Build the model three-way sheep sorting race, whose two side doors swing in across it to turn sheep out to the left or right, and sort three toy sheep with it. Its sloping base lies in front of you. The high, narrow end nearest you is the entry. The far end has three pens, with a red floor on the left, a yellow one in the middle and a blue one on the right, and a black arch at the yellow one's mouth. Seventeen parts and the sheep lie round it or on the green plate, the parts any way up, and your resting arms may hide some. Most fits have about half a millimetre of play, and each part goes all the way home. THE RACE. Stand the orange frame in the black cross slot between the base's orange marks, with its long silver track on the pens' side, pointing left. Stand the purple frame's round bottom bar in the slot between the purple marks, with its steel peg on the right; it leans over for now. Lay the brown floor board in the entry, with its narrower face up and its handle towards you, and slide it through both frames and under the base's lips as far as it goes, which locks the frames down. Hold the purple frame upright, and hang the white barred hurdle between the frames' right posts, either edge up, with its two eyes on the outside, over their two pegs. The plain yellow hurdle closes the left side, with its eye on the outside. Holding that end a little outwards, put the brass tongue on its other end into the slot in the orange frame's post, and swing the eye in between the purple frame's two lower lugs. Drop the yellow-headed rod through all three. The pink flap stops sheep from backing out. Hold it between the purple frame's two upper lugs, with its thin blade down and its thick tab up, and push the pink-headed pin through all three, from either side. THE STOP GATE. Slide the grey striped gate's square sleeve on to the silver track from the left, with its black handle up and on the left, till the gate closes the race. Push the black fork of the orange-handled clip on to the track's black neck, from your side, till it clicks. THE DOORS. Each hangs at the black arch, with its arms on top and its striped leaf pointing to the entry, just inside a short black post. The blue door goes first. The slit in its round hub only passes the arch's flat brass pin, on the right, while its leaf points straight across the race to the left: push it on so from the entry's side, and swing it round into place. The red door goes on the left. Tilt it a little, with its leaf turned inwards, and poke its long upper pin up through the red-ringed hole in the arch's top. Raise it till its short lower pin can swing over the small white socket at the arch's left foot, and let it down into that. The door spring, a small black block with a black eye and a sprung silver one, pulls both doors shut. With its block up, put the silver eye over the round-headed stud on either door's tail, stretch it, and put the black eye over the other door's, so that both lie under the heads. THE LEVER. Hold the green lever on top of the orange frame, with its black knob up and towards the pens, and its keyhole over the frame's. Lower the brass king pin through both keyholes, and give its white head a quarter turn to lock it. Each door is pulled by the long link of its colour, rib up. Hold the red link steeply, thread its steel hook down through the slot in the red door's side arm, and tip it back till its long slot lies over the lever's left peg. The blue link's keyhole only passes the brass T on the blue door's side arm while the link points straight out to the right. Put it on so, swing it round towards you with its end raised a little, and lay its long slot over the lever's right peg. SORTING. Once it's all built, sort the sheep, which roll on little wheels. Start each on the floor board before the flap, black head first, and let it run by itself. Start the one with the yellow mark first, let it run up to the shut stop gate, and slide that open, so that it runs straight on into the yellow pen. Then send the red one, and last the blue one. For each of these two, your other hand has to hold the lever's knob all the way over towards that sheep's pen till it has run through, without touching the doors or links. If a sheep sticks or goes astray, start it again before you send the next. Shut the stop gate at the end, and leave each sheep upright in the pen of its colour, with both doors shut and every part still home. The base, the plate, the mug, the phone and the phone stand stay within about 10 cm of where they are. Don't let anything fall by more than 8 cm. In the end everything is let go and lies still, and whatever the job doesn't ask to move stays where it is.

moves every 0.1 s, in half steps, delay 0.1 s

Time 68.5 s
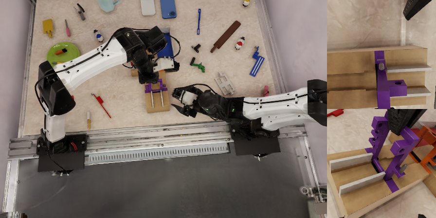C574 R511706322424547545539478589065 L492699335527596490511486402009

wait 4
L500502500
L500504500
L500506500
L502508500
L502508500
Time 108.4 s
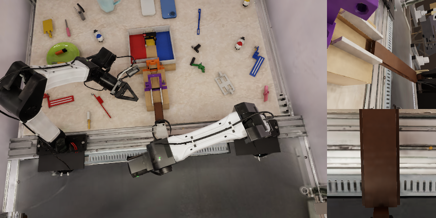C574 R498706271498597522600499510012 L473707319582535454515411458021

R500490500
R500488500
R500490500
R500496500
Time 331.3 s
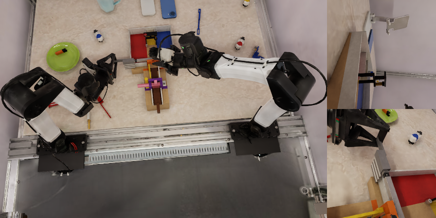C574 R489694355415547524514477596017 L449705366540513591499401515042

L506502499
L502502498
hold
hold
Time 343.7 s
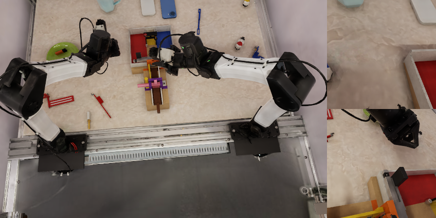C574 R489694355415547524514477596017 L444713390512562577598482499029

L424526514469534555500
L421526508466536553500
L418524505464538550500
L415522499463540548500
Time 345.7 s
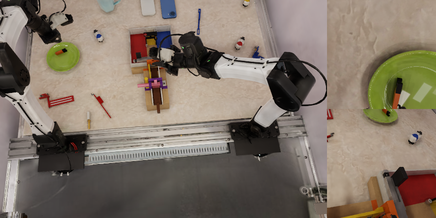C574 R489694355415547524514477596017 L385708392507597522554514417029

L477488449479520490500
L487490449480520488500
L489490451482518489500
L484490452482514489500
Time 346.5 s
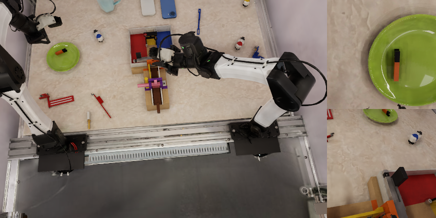C574 R489694355415547524514477596017 L376705387512598516543509410029

L495492460486510489500
L501496462486506489500
L507496465486506489500
L508496467488504490500
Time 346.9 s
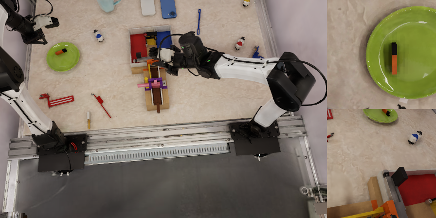C574 R489694355415547524514477596017 L374704386514598514540507409029

L508496469487502492500
L508498469487500492500
L505498470489500492500
L506498479491500494500
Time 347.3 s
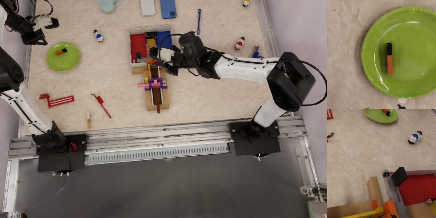C574 R489694355415547524514477596017 L375704385516598512539505408029

L505498485494500497500
L503498492
L503498496
hold
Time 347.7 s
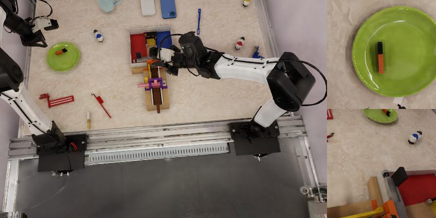C574 R489694355415547524514477596017 L375704382518598508539501408029

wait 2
L508526514504500501500
L515552527506500501500
L515554527506498501500
L518562524
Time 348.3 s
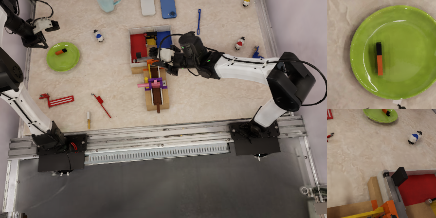C574 R489694355415547524514477596017 L376707382518598508539500408029

L521568520504498501500
L516556513
L514554515
L511550518
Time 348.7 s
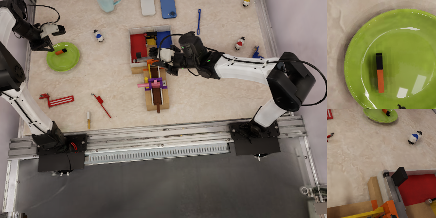C574 R489694355415547524514477596017 L378714383518598508539501408029

L509544516
L512548510
L512544510
L511540508
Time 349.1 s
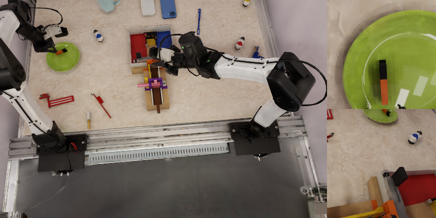C574 R489694355415547524514477596017 L378718384518598509539502408029

L511538508498498502500
L509536506
L509536504
L508536501
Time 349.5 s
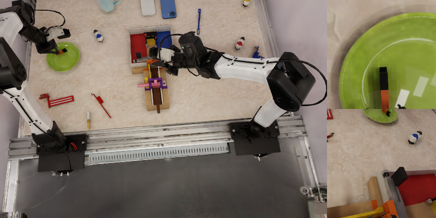C574 R489694355415547524514477596017 L379722385518598509539501408029

L508536499
L506534499
L506528501
L506522503
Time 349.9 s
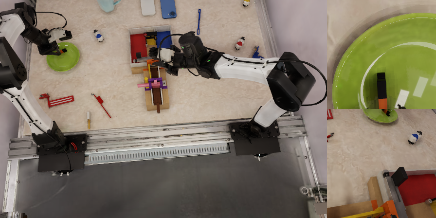C574 R489694355415547524514477596017 L380724384518598509539501408029

L504520503
L504520501
L504520501
L504518499
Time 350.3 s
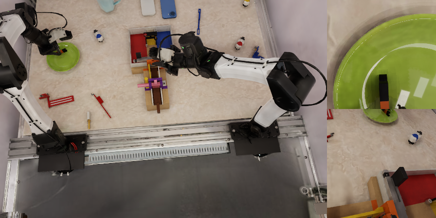C574 R489694355415547524514477596017 L380725385518598509539502408029

L502512498
L498504500
L494500501
L494498501
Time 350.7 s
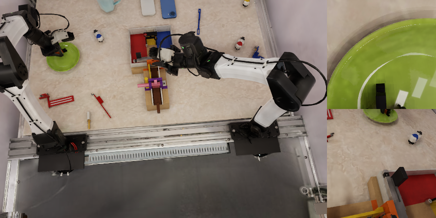C574 R489694355415547524514477596017 L381727385518598509539501408029

L496498499
hold
hold
hold
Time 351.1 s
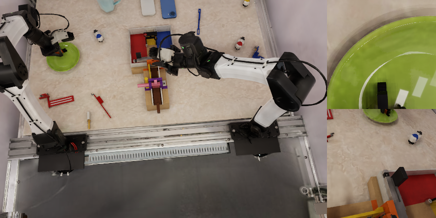C574 R489694355415547524514477596017 L381727385517598509539501408029

L498498500498500498470
L500498500498500498470
L500498502500500498484
L502498502500500498494
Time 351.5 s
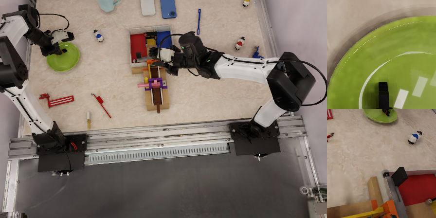C574 R489694355415547524514477596017 L381727385517598509539501408007

L502498502500500498494
L502496502500500498494
L504496503
L504498503
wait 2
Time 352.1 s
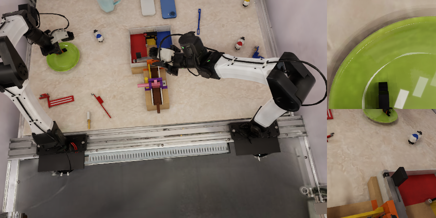C574 R489694355415547524514477596017 L381727385517598509539501408007

hold
hold
hold
hold
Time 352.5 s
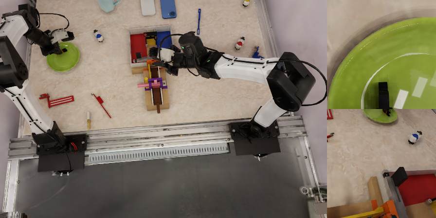C574 R489694355415547524514477596017 L381727385518598509539501408007

hold
hold
R504482503488498512500 L500474490494496501494
R508464503476498522500 L501448482490490500494
R513458508466498532500 L521430486488480500494
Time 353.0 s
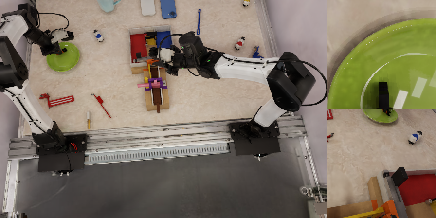C574 R489694355414547522515480597017 L381725385518598507540499409007

R520456514461498537500 L539422489486472501494
R517460509467496537500 L543432490487472502494
R518484499470494531500 L561436491489472504494
R518502493471492527500 L569446488487468504494
